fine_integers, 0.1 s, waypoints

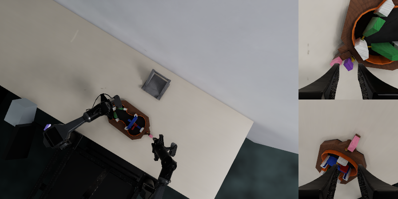R 271 -187 135, 15 48 -86, -90 -30 -33, 32. L 317 179 105, 6 13 -99, -65 -75 -14, 32. Camera 399 -84 1314, 7 5 -100, 50 -86 -1
27110,-18707,13537,-21822,14554,2000,3203,31709,17933,10506,-28098,10397,-208,3172

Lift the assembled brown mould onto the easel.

27789,-18336,11141,-19949,17544,3657,3204,31751,19029,10714,-26618,14397,154,3186
